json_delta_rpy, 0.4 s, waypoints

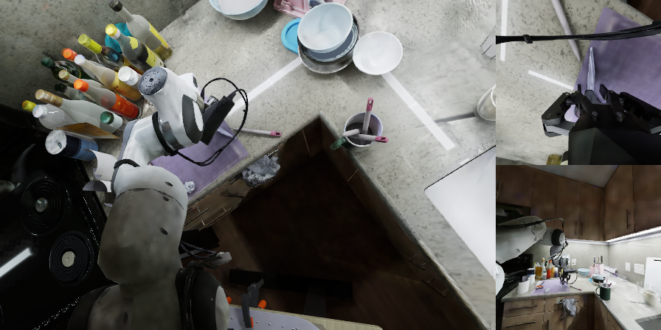R 705 146 16, 1 0 -100, -84 54 -1, 48. Camera 450 -201 852, 14 26 -96, 3 -97 -26

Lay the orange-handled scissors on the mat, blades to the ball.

{"arm": {"position": {"x": -3.4, "y": -0.5, "z": -0.2}, "rotation": {"roll": 0.0, "pitch": 0.6, "yaw": -0.7}, "grip": 0.54}}
